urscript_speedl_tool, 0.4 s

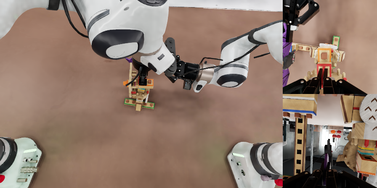R 100 592 372, -98 0 19, -19 11 -98, 6. L 22 549 285, 1 100 0, -3 0 -100, 6. Camera 790, 3 93 37, 100 -3 0

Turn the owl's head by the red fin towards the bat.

speedl(in_tool([-0.002, -0.028, 0.001, -0.01, 0.00, -0.46]), a=5) # right
rq_move(255) # right
speedl(in_tool([0.000, 0.000, 0.000, 0.00, 0.00, 0.00]), a=5) # left
rq_move(255) # left
